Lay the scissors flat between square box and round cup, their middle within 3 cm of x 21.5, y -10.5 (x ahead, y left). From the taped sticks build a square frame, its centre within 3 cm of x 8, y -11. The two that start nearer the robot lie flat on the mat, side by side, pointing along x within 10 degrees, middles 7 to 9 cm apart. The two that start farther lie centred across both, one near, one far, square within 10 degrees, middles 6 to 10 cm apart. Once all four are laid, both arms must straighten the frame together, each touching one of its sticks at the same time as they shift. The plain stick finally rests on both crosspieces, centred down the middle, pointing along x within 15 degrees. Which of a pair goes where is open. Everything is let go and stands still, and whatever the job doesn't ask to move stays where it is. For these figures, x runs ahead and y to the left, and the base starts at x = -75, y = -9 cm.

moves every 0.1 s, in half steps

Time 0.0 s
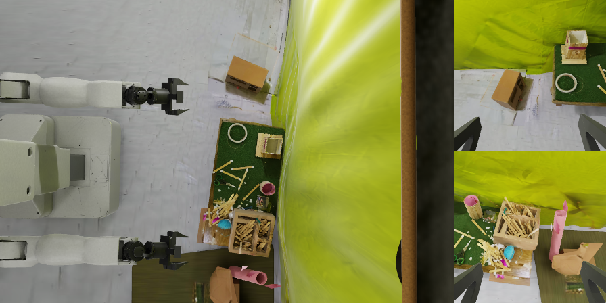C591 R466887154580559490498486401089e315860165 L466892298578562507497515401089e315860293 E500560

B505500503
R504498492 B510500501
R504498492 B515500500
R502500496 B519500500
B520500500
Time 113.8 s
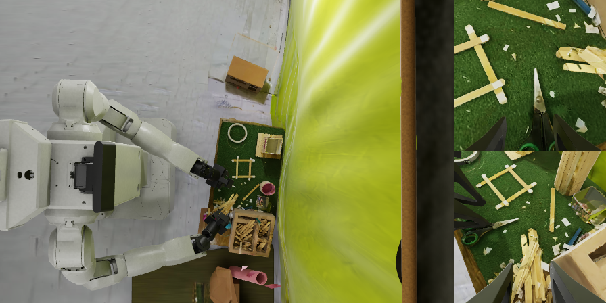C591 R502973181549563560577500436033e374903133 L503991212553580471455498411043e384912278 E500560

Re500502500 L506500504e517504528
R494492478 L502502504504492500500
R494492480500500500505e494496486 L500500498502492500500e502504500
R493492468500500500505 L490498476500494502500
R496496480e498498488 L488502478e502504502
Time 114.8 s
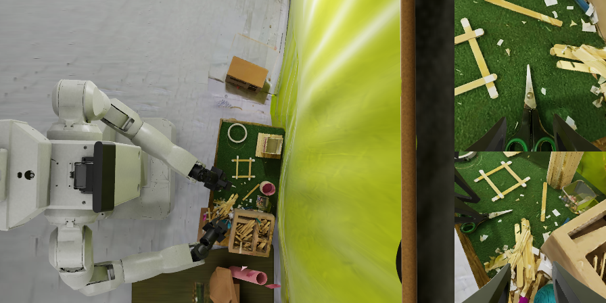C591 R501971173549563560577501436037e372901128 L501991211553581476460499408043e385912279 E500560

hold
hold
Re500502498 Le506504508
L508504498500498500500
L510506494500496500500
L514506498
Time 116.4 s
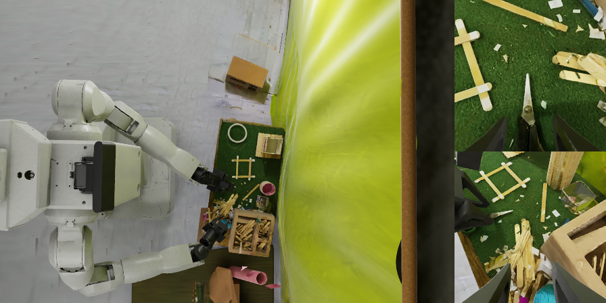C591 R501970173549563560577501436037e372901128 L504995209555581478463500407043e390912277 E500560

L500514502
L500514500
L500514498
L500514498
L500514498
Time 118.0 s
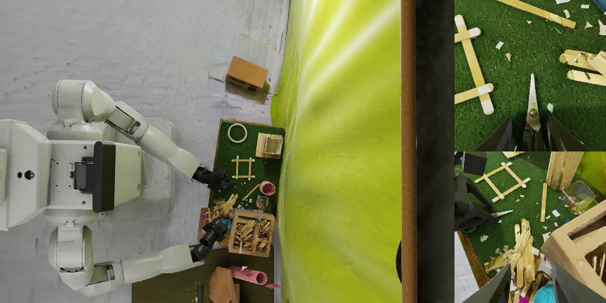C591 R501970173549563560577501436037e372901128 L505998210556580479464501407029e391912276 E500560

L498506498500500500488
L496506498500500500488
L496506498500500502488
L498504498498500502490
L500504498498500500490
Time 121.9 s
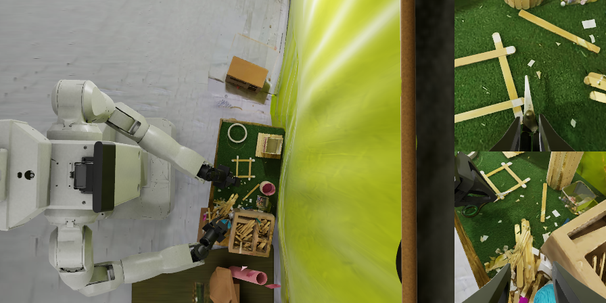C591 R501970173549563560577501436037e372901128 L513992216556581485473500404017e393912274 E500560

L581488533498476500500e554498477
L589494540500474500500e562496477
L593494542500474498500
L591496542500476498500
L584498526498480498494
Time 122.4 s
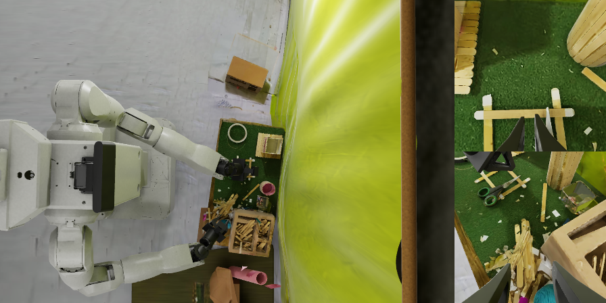C591 R501970173549563560577501436037e372901128 L532992227558582496494500400006e407910268 E500560

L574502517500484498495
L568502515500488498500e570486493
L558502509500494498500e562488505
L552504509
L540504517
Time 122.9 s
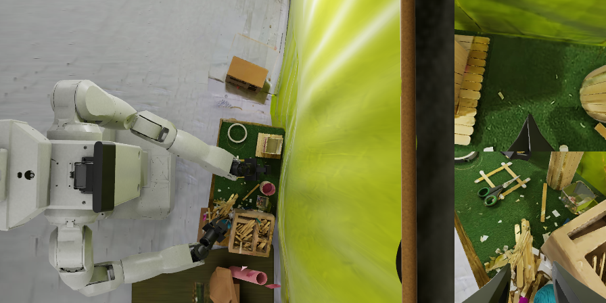C591 R501970173549563560577501436037e372901128 L546992228559581500500499400000e421906266 E500560

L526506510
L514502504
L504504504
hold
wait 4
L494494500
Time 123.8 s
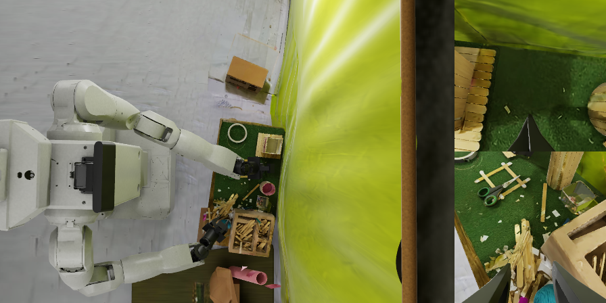C591 R501970173549563560577501436037e372901128 L549992229559581500501500400000e423905266 E500560

L488486500
L468484499
L452488503
L430500505504506504505
L418508503508514506505e439524551
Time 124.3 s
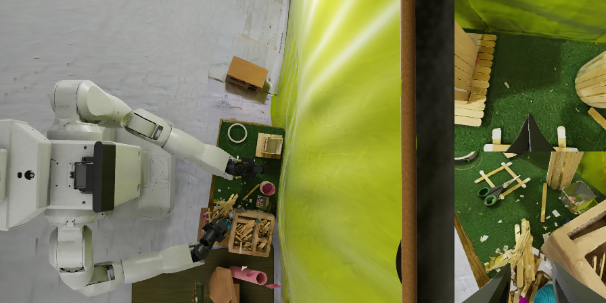C591 R501970173549563560577501436037e372901128 L539988227559581499498500400000e414908270 E500560

L432508501518532508506e469516575
L454508507524546510506
L482502518528552507508
L504492522526552504506
L510492516524554504506
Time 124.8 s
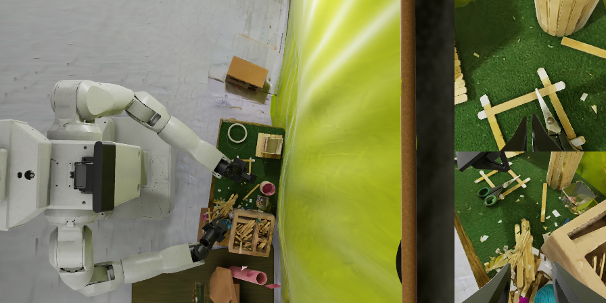C591 R501970173549563560577501436037e372901128 L526990225549587491456516412005e415909288 E500560

L508494514524556504500
L510494516526554504500
L514494518526554502500
L518492516524554502500
L518490514524554500500
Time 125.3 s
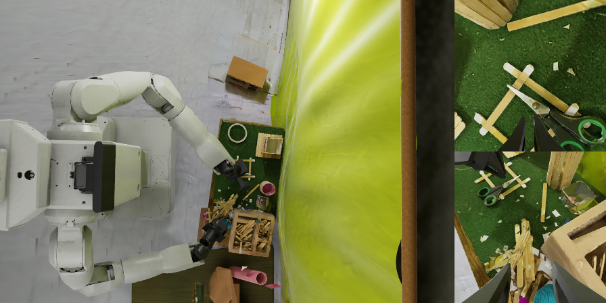C591 R501970173549563560577501436037e372901128 L523991223538591486418527449008e432901303 E500560

L520490514524554500507
L520492512522554500507
L520490508522556500506
L520488506522556500500
L520488504520556500500
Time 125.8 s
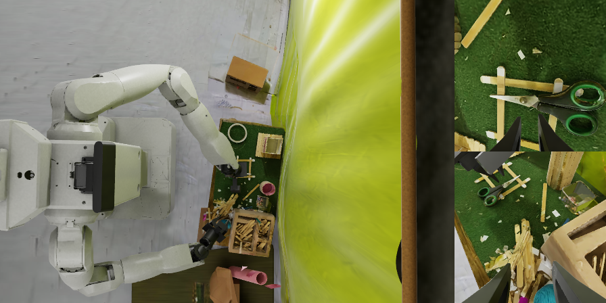C591 R501970173549563560577501436037e372901128 L521992224528595487404529501016e450889309 E500560

L520488500520556500500
L516490498518556500505
L514492494518556502505
L510490488516556504505e528484481
L510490488516558504500e516494480
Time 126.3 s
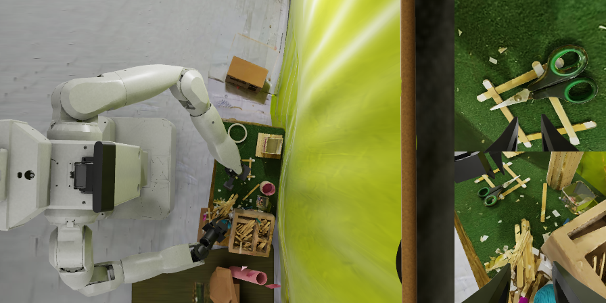C591 R501970173549563560577501436037e372901128 L523990224520598491418522553021e462879307 E500560

L504498488514556504500
L484512496516558508500
L494504494514558508505e510498480
L504494490512558508506e504506478
L506496488508554506506
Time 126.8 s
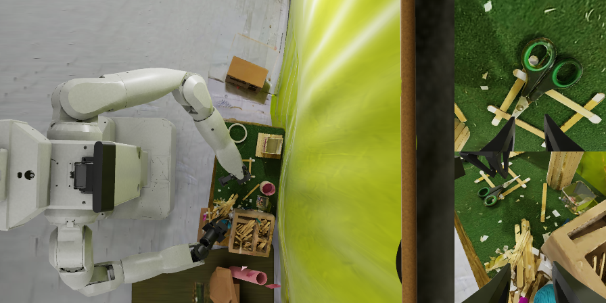C591 R501970173549563560577501436037e372901128 L521991223510599495454509589027e465878303 E500560

L490508494510556510500
L496506494508550508500e500508478
L504500492506544506500e492516480
L500502492502534506500
L484514500504530508500
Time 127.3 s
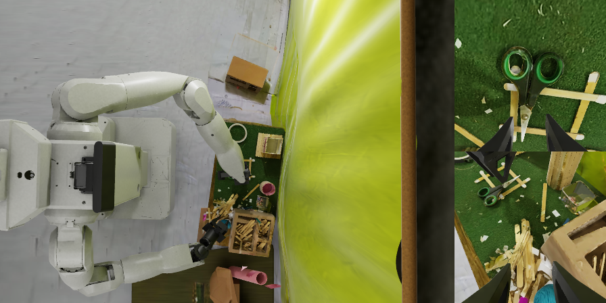C591 R501970173549563560577501436037e372901128 L518992222501600499492502600029e466878298 E500560

L494510498502520504500e484522488
L502506494502512502500e476530490
L502506496
L486516504
L490510502
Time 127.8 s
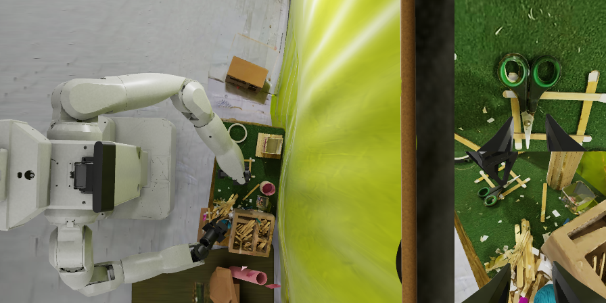C591 R501970173549563560577501436037e372901128 L518992222499600499499501600029e463881297 E500560

hold
hold
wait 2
L504506498
L508510496500502500500
L508514492
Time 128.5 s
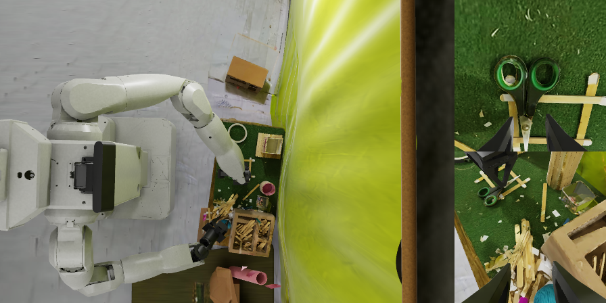C591 R501970173549563560577501436037e372901128 L519994222499600500500500600029e463881296 E500560

L508514490498504500500e482524478
L506512490e480526482
L496518492
L484528498
L492518496
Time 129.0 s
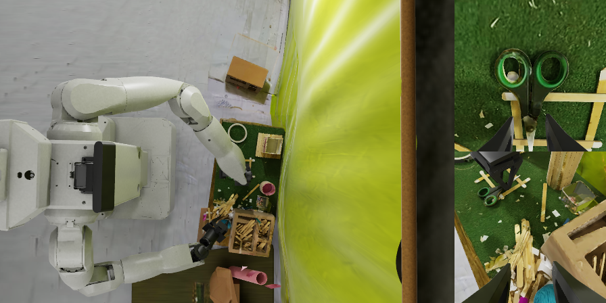C591 R501970173549563560577501436037e372901128 L520996221499600499501501600029e461884292 E500560

L500510494
L500512496
L502510498e490514490
L500510498e490514490
L494510496500500500495
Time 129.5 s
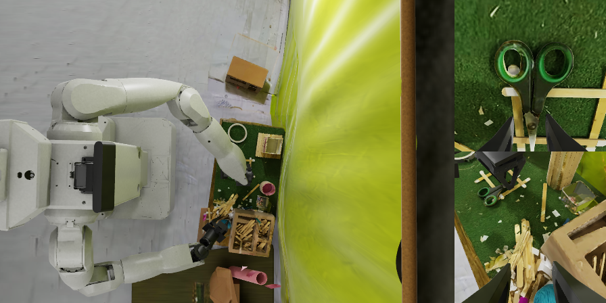C591 R501970173549563560577501436037e372901128 L522997221500600499501501600028e460885290 E500560

L490510498502502500495
L494506496500500500495
L500502496498500500495
L500504496498500500495
L500502498500500500495
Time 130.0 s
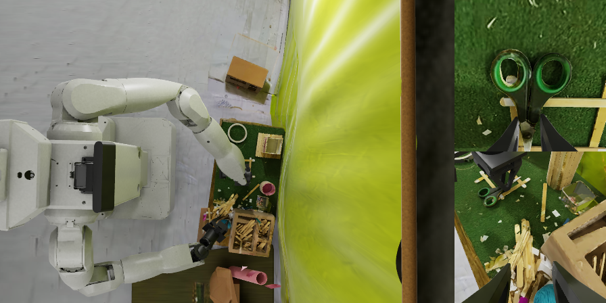C591 R501970173549563560577501436037e372901128 L521998221500600500502500600019e459886290 E500560

L500502498500500500495
L500502498500500500495
L500502498500500500495
L500502498500500500508
L500504496
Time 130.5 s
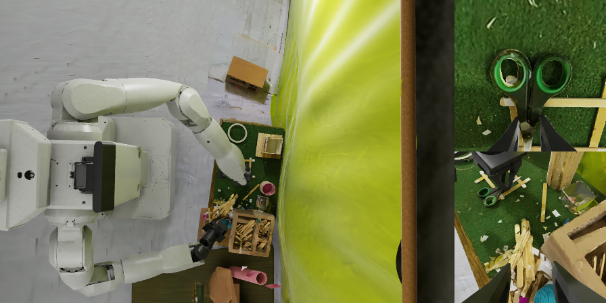C591 R501970173549563560577501436037e372901128 L521998221500600500502500600019e459886290 E500560

L500504496
L500502496
hold
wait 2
L500494500
L500486500
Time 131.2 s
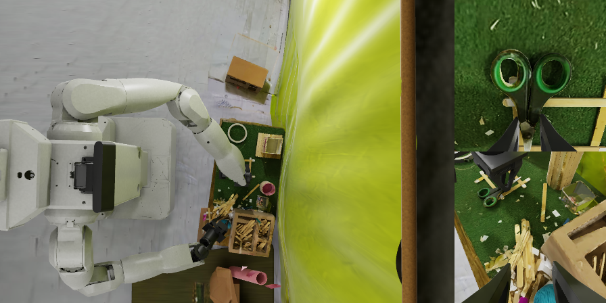C591 R501970173549563560577501436037e372901128 L520997220500600500503500600019e459886290 E500560

L504478500
L512478508
L534482521498494500500
L552486527498492500500
L577492535500492500500
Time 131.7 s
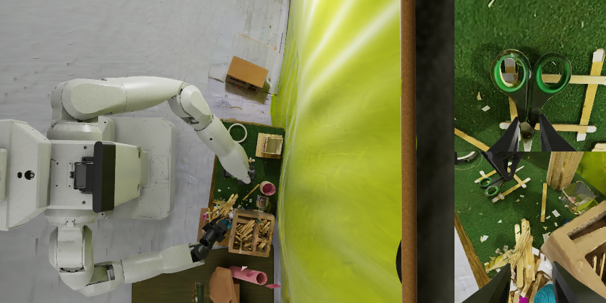C591 R501970173549563560577501436037e372901128 L526993224499600499500501600019e461883291 E500560

L595498536500492500500
L602500522500492498500
L602498500
L584506488
L570514485500500500500e501486310
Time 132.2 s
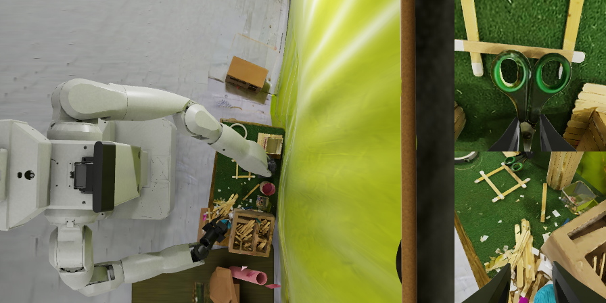C591 R501970173549563560577501436037e372901128 L547994230500600499495501600019e467879273 E500560

L552518485e499510354
R500508500 L534526491e502528400
R498514496 L510530494e503530446
R498514498 L496530496e502526476
R498512500 L496522506
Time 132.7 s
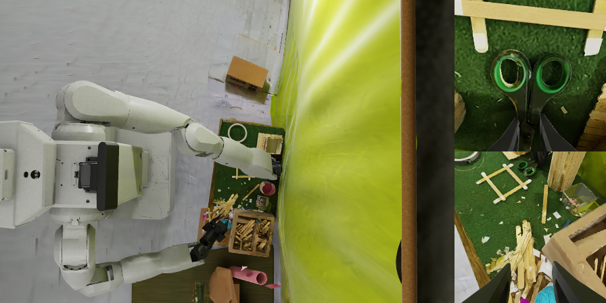C591 R500970173549562561577501437037e370907125 L553998228500600499495501600019e467882256 E500560

R500506498 L500512502
R500504498 L500508502500500500514
L500504498500500500514
L500504498500500500509
R500504498
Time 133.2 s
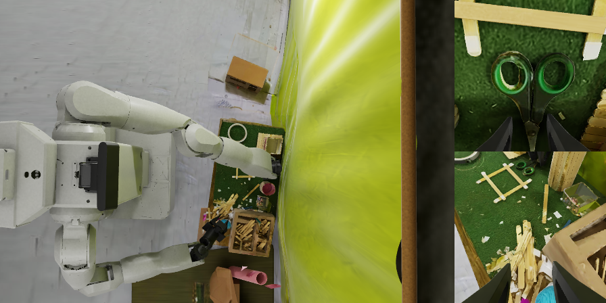C591 R500970173549562561577501437037e370908125 L552999228499600498494501600032e467882254 E500560

R502502498
R502502498 L502504502
L502494502
L500486502
L494472500
L488458498500498500500e464460365
R502494502e502496500 L488460492e462474381
R502496502e502498500 L498460478e467488419
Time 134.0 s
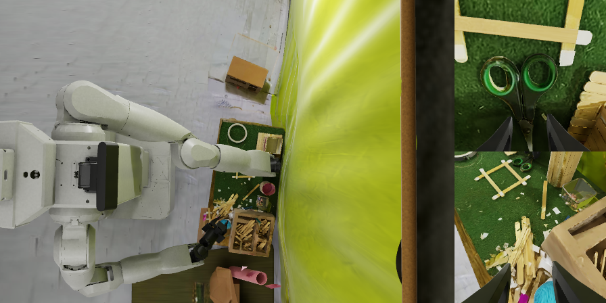C591 R500971172549563560577501436037e370906125 L550996231498600500494500600032e464879243 E500560

R502496502 L486464478500494502500e475478456
R502496502e506482506 L486478484500494504500e488482486
R502494502e506486504 L490488502e494492504
R502494502 L496490510500500494500
R504494504e508480508 L492496506e488490504
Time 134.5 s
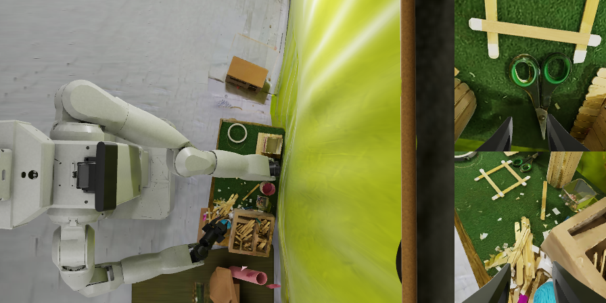C591 R500971172549563560577501436037e371904126 L549992227499600499492500600032e460877238 E500560

R502494502 L470492501500494502500
R502492502 L476490498500494504500
R502492502 L490490498
R500492502 L500494500
R500496502
